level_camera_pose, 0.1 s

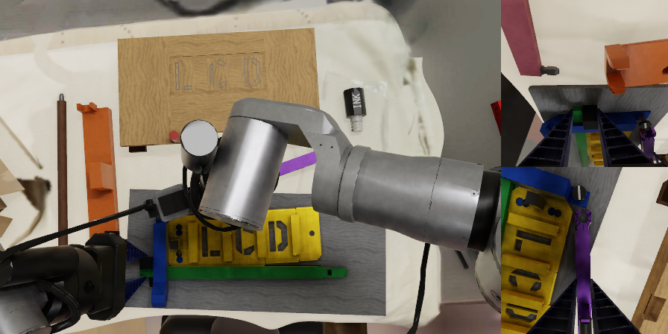R -24 723 34, -18 98 -9, -33 2 94, 19. L -159 743 -92, 30 95 0, 1 0 100, 33. Camera 749, 3 100 10, 100 -3 0
R494681258482598491467502594019 L460686227530595500501500600033

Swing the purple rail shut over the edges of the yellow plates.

R494682258482598491464502593000 L460686227530595500501500600000
